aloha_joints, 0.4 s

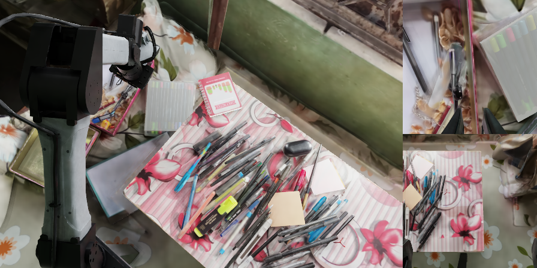R joints -13 78 99 -85 -6 -12, 274 -276 418, 45 0 -89, 0 -100 0, 98. L joints 33 146 89 -17 -7 24, 401 515 -22, 17 26 -95, 19 -96 -22, 18. Camera 161 77 774, 26 21 -94, 62 -78 0
[0.576, 2.542, 1.558, -0.299, -0.121, 0.425, 0.18, -0.232, 1.353, 1.725, -1.483, -0.111, -0.209, 1.00]

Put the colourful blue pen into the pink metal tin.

[0.496, 2.290, 1.324, -0.338, -0.097, 0.355, 0.17, -0.232, 1.353, 1.725, -1.483, -0.111, -0.209, 1.00]
